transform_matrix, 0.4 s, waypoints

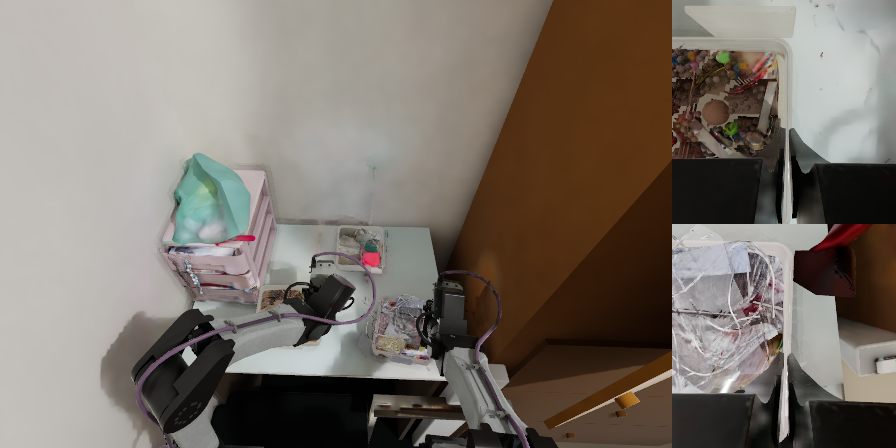R 280 -260 56, 62 -13 -77, -19 -98 1, 3. L 336 19 52, 71 4 -70, 3 -100 -2, 3. Camera -92 -40 868, 67 3 -74, 4 -100 -1
right matrix: 0.758 -0.188 0.624 0.280 -0.138 -0.982 -0.128 -0.260 0.637 0.011 -0.771 0.056; gripper: 0.003
left matrix: 0.705 0.031 0.709 0.336 0.005 -0.999 0.039 0.019 0.709 -0.024 -0.704 0.052; gripper: 0.003

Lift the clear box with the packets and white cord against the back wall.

right matrix: 0.716 -0.162 0.679 0.452 -0.111 -0.987 -0.118 -0.307 0.689 0.009 -0.725 0.072; gripper: 0.000
left matrix: 0.717 -0.001 0.697 0.476 -0.003 -1.000 0.002 0.015 0.697 -0.004 -0.717 0.053; gripper: 0.000
